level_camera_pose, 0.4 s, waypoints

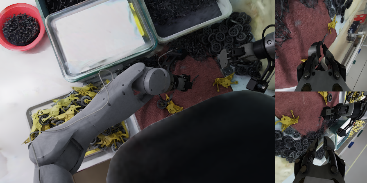R 284 768 218, -62 78 -7, -79 -62 0, 17. L 191 865 159, 68 72 8, 71 -64 -28, 2. Camera 944, 0 99 15, 100 0 0
R571692305438578493421438500017 L548716290568572508571436472002

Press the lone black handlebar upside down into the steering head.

R564702303439579492421439500018 L550715290570570517571430493000
